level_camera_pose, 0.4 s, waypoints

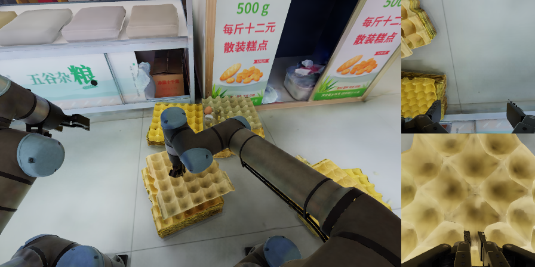R -78 693 412, 0 100 1, -38 1 -92, 13. L -434 492 468, -1 88 47, -100 1 -5, 87. Camera 920, 0 74 67, 100 0 0
R481673353500600501462501408013 L392623367499588547400501495087

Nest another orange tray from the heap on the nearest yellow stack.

R470680351500600501461501408000
